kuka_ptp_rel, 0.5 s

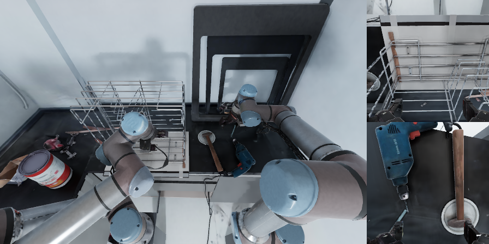R joints 88 -85 107 -116 -85 -11, 528 -182 189, 9 7 -99, -18 98 6, 88. L joints 43 -128 128 -109 -70 -43, 374 245 302, 47 0 -88, 0 100 0, 88. Camera -78 72 945, 65 3 -76, 3 -100 -2

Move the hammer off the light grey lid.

R: PTP_REL {A1 8.32, A2 7.87, A3 -0.49, A4 -4.35, A5 -2.85, A6 5.71}
